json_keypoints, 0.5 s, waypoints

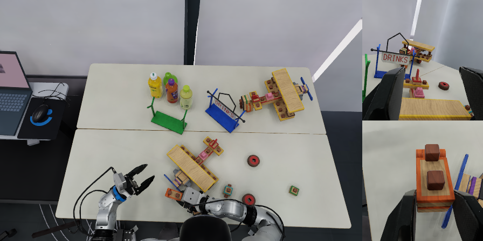R 185 69 91, 30 80 -52, 94 -35 -1, 31. L 247 178 230, 59 -78 20, -81 -55 21, 49. Camera 41 49 1048, 44 2 -90, 2 -100 -2
{"right": {"points": [149.6, -26.8, 153.6, 161.1, 78.1, 91.1, 209.1, 60.0, 90.5]}, "left": {"points": [176.1, 271.4, 206.0, 219.1, 158.5, 237.7, 274.7, 196.7, 223.1]}}

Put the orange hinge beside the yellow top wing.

{"right": {"points": [127.5, -4.9, 120.1, 148.2, 97.8, 58.8, 181.8, 84.6, 58.6]}, "left": {"points": [175.9, 271.0, 205.8, 219.2, 158.1, 237.4, 275.3, 197.1, 222.6]}}
